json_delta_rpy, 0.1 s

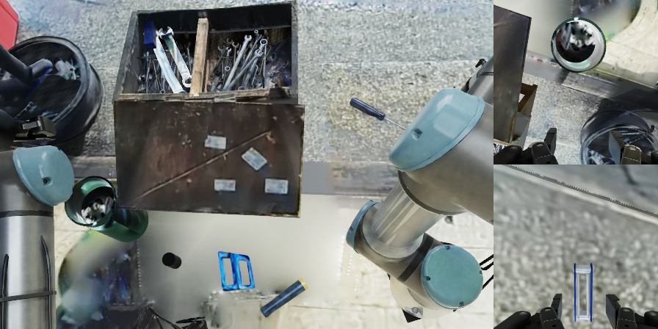R 373 -562 50, 13 -1 -99, 4 100 0, 52. L 463 376 408, 34 -2 -94, 7 100 0, 61. Camera 4 -7 1064, 38 1 -93, -28 -95 -13

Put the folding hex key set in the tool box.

{"right": {"position": {"x": 0.2, "y": -0.2, "z": -3.0}, "grip": 0.59}, "left": {"grip": 0.71}}
